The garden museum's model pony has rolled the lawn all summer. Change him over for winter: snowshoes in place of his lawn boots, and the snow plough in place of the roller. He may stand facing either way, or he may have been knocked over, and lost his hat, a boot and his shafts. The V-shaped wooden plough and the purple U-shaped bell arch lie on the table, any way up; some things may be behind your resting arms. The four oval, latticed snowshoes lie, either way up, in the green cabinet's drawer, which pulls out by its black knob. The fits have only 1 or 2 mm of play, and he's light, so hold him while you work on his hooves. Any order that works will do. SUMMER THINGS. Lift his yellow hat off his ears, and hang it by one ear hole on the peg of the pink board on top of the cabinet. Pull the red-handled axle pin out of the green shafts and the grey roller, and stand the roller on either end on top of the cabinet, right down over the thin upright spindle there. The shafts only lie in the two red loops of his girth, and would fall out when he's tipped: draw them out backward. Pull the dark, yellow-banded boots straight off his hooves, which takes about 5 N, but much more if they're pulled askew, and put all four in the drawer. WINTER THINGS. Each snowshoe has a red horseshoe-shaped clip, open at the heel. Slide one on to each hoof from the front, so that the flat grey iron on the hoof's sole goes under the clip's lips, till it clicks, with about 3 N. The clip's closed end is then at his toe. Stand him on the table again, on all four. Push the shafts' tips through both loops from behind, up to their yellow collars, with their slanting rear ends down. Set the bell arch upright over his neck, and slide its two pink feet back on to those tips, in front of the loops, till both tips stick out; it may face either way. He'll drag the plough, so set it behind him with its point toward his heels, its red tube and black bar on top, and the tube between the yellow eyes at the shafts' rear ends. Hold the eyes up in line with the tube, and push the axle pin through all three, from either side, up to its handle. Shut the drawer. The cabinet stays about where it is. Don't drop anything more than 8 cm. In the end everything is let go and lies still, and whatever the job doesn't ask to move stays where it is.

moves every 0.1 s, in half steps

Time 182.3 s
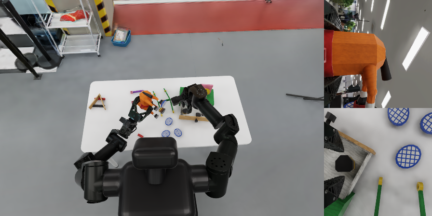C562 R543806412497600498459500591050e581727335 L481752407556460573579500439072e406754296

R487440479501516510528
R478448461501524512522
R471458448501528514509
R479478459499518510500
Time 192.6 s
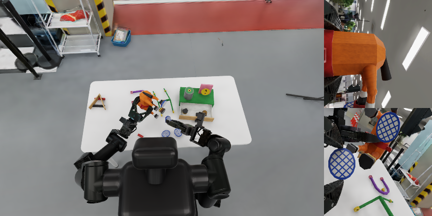C562 R509770376423530556553578532062e557764267 L481752407556460573579500439072e406754296

R494490500493514516490
R490486499495512516490e508492462
R486486497495512518490e509492460
R486490495495512516490
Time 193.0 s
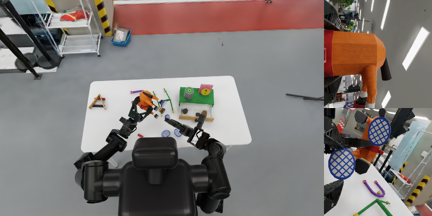C562 R507767376426523563546585524062e558762261 L481752407556460573579500439072e406754296

R486490495493512516490
R486482497495512518490e504490466
R486484499495510516490e508490464
R484488495495510516490
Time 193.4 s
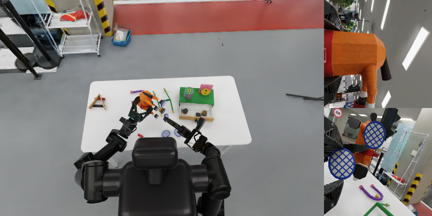C562 R505763376429516569538591517062e558761254 L481752407556460573579500439072e406754296

R484482497495512516490
R484482497495512518490e502488466
R484482497495512516490e508488468
R484486495495510516490
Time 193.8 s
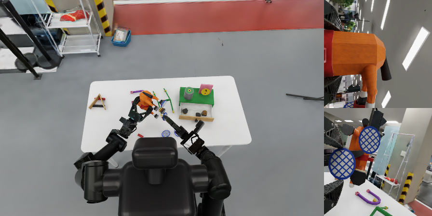C562 R503760377434511575529595511062e557758248 L481752407556460573579500439072e406754296

R482482495497510518490
R486482499495512518490e502488472
R484482497495512516490e506488474
R482482495495510516490
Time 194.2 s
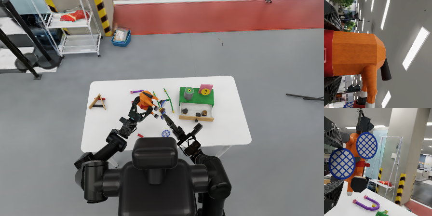C562 R501756377440506580518598507062e556756243 L481752407556460573579500439072e406754296

R482482495495510518490
R482476499495516522490e498486476
R478472497494518526490e502486474
R474478492495512520490
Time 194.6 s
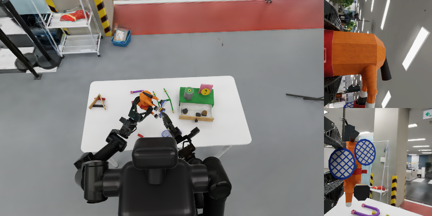C562 R499751377449501586504600502062e555754238 L481752407556460573579500439072e406754296

R480486495495508514490
R492492499498504508490e508498499
R496498498e516500503
hold
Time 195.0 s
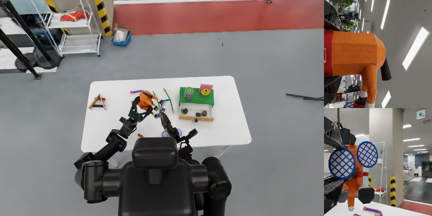C562 R497750377452500588500600500062e554753237 L481752407556460573579500439072e406754296

hold
hold
R490500503
R483502509502502502490
R481500513e517512521
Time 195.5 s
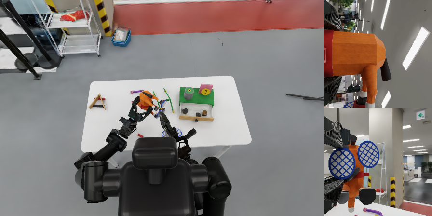C562 R496750377452499588500600501062e553754238 L481752407556460573579500439072e406754296

R479500513502502504490e530514528
R480500507
R484500503
R496494504e531506520
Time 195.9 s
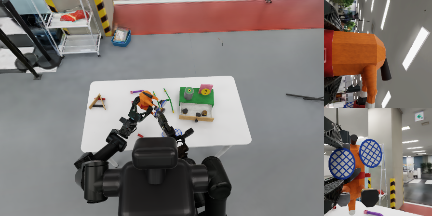C562 R493750379453497588498600502062e557756242 L481752407556460573579500439072e406754296

R498490502e545506523
R494484498
R496480498500498498490
R498478500e533504522
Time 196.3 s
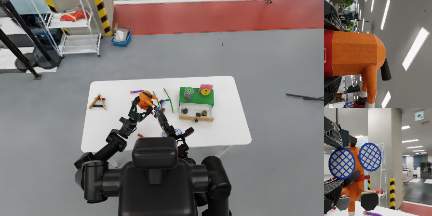C562 R493747379453498588499600501062e563757245 L481752408556460573579500439072e406754296

R500476500498500498490e542504527
R496478498
R496474498
R498482500e523502519
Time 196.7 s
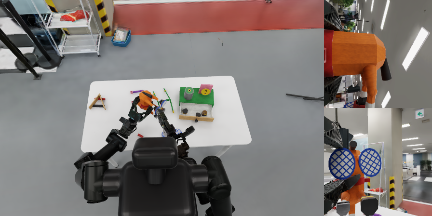C562 R493744379453500588500600500062e568757248 L481752408556460573579500439072e406754296

R500484500e531502522
R498492500
R498494498
R498494500
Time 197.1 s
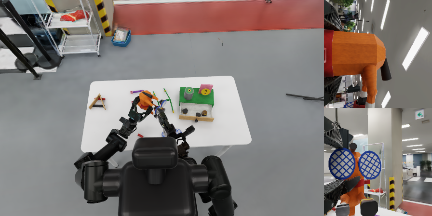C562 R493743379453500588500600500062e571757251 L481752407556459573579500439072e406754296

R498494500
R498494500
R498496500
R498496500
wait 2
R500498500500500500526
R500498500500500500526
R500498500500500500524
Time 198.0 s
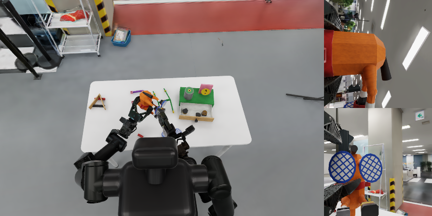C562 R493742379453499588499600501080e571757251 L482752407556460573579500439072e406754296

R502504500498500498512
R502506500
R502506500
R502506500
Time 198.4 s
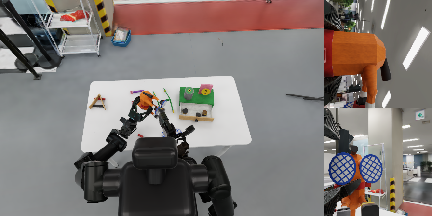C562 R493742379453500588500600500088e571757251 L482753407556460573579500439072e406754296

R502504500
R509506487
R518508471
R530524472500494500465
R535540478498490500465e571468492
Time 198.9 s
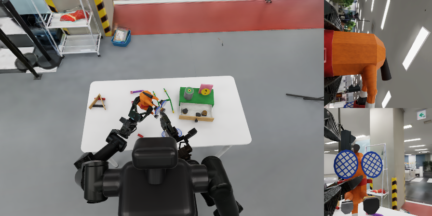C562 R496745375450499587499600500076e578754248 L481752407556460573579500439072e406754296

R538558500498488496469
R533564516498486496485
R533562524498488494500
R529552524500490496500
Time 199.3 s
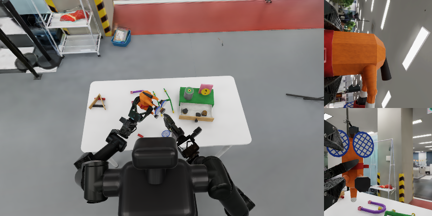C562 R502757377442502582501600499053e589750253 L481752407556460573579500439072e406754296

R521542521500490498500
R517536519498492496500
R513528517500494496500
R509522513
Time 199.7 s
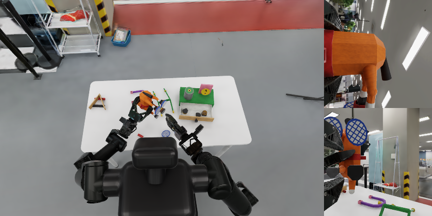C562 R505763380438503579503600498053e594749258 L481752407556460573579500439072e406754296

R507516508500498500500
R506512506500496500500
R506512506
R507512508500498500500
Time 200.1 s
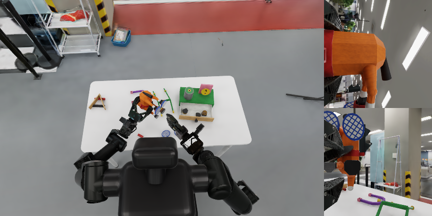C562 R506766381437503577503600499053e595749260 L481752407556460573579500439072e406754296

R506512506498496500500
R505512508
R504506506
hold
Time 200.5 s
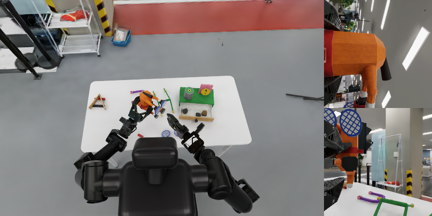C562 R507768382436504576503600498053e595749262 L481752407556460573579500439072e406754296

hold
hold
R491500509
R483502521
R474502530
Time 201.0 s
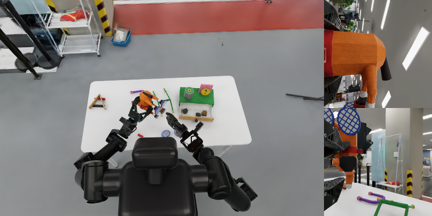C562 R505768385436504576503600498053e594751264 L481752407556460573579500439072e406754296

R470502534500502500500
R472500530
R476500525
R485500517
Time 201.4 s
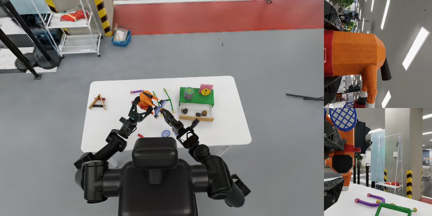C562 R500768390436503577503600498053e589754268 L481752407556460573579500439072e406754296

R491500511
R498502506
hold
R498502500498500500460
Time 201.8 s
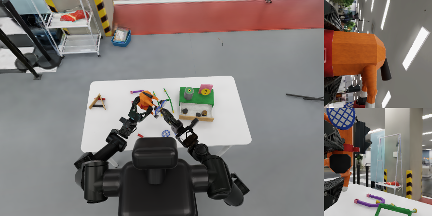C562 R500769391436504577503600498050e588755270 L481752407556460573579500439072e406754296

R498500500498500500460
R498498500500500500460
R500500500500500500466
R500500500500500500466
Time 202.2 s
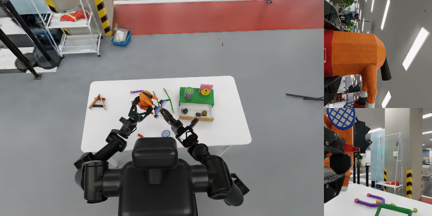C562 R499769391436504577503600497035e588755269 L481752407556460573579500439072e406754296

R500500500500500500466
R504500496
R510500493
R521498483
R529496480 L496502504
R521498485 L490504507
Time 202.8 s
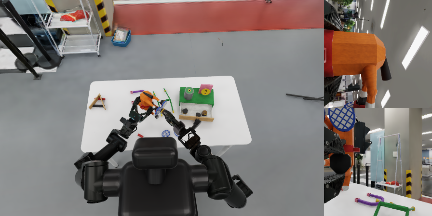C562 R503768389436504577503600497035e591753267 L482752407556459572579500439072e406754296

R515494487 L492502505
R515488487
R519488489
R515490491
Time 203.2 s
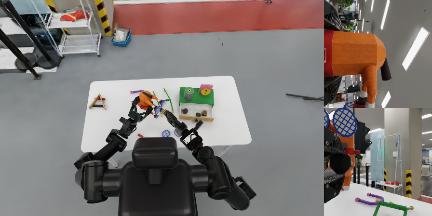C562 R506767386436504577503600497035e594751264 L481752407556460573579500439072e406754296

R510492493
R512490493
R515484491
R510488495
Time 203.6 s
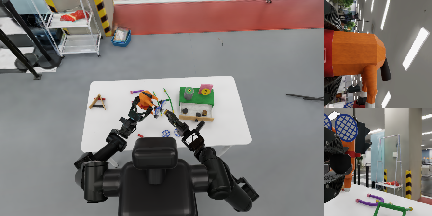C562 R508764385436504577503600497035e596749263 L481752408556460573579500439072e406754296

R504496498
hold
hold
R512508507497498492490
R523514513493496484490
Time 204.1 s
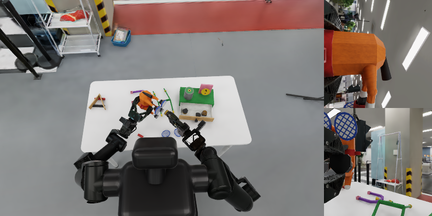C562 R509766385435508576506600495035e598748264 L481752408556460573579500439072e406754296

R535516522492492473490
R540520527488490469490
R546522533488488465490
R548524535488488463490
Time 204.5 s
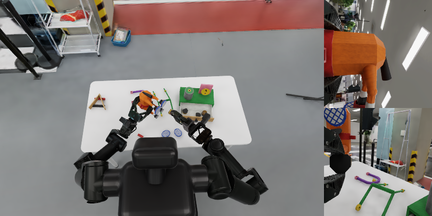C562 R517772389434530569529595486035e606742273 L481752407556460573579500439072e406754296

R550524537488488463490
R548522535488488463490
R548524535486490463490
R548524535486488463490
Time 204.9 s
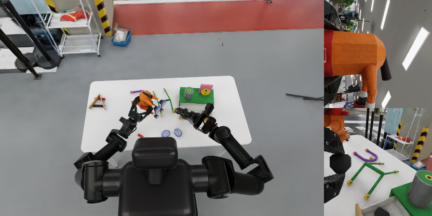C562 R526778395440554559554582480035e611735286 L481752407556460573579500439072e406754296

R548524535488488465490
R550524537488488463490
R546526535486488463490
R546522537486488465490
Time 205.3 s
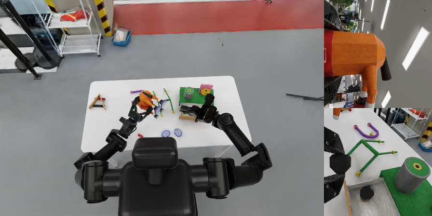C562 R535784400450572548573565478035e611731298 L481752407556460573579500439072e406754296

R544522537486490465490
R546522537486490465490
R542522537486488467490
R546524537486488465490
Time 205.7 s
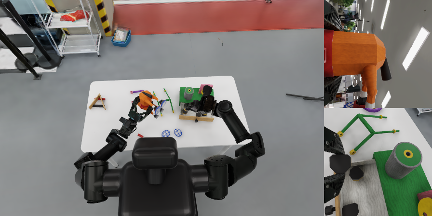C562 R546791407469589534590539480035e604728315 L481752407556460573579500439072e406754296

R546524537486488463490
R544524535486488465490
R542524533486490467490
R544526533486490467490
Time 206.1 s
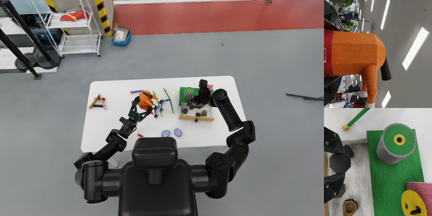C562 R555797413491597523598513485035e594724329 L481752407556460573579500439072e406754296

R532534526490492473490
R521536519493496482490
R514530507495496490490
R506524504
